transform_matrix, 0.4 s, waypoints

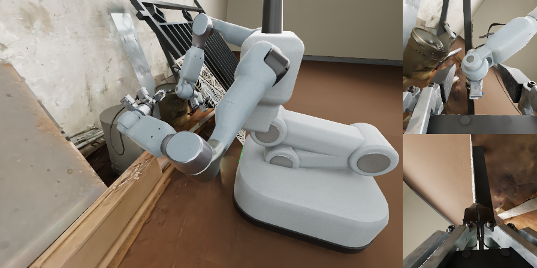R 300 -356 300, -44 -67 -59, 76 7 -65, 3. L 468 39 528, 11 -99 4, -77 -6 64, 59. Camera 0 819 860, 26 -80 -55, -95 -31 0
right matrix: -0.474 0.760 -0.445 0.300 0.739 0.069 -0.670 -0.356 -0.479 -0.647 -0.594 0.300; gripper: 0.003
left matrix: 0.632 -0.767 0.110 0.468 0.102 -0.058 -0.993 0.039 0.768 0.639 0.041 0.528; gripper: 0.059

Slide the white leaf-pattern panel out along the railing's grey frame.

right matrix: -0.470 0.763 -0.444 0.299 0.742 0.069 -0.667 -0.341 -0.478 -0.643 -0.598 0.299; gripper: 0.000
left matrix: 0.632 -0.767 0.109 0.468 0.100 -0.059 -0.993 0.039 0.768 0.639 0.039 0.528; gripper: 0.060
